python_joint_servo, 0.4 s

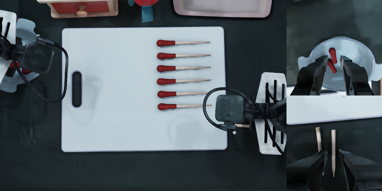R joints 31 -7 50 -2 42 39, -129 -256 24, -2 4 -100, 99 -10 -2, 15. L joints 2 -13 54 -5 45 18, -5 253 34, -8 -5 -100, 97 -22 -7, 23. Camera -129 -5 714, 7 -2 -100, -2 -100 2
right.servo_j([0.544, -0.115, 0.878, -0.043, 0.740, 0.683])
right.gripper.move(0.015)
left.servo_j([0.031, -0.221, 0.950, -0.084, 0.784, 0.307])
left.gripper.move(0.023)

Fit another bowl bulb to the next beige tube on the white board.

right.servo_j([0.547, -0.066, 0.867, -0.030, 0.738, 0.679])
left.servo_j([0.011, -0.124, 0.922, -0.084, 0.782, 0.310])
left.gripper.move(0.024)
